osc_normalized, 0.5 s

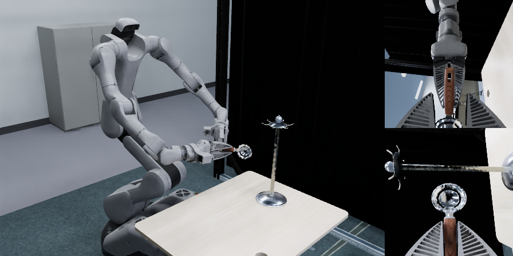R 504 -59 253, 50 86 -12, -6 -10 -99, 21. L 432 -9 251, 49 -87 6, -6 -10 -99, 54. Base. Camera 1266 -1551 970, -51 79 -34, 84 54 0

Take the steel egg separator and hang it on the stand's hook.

[0.005, -0.008, 0.002, 0.001, -0.003, -0.002, 1.00, 0.021, -0.072, -0.002, 0.006, -0.011, -0.003, 0.36, 0.000, 0.000, 0.000]
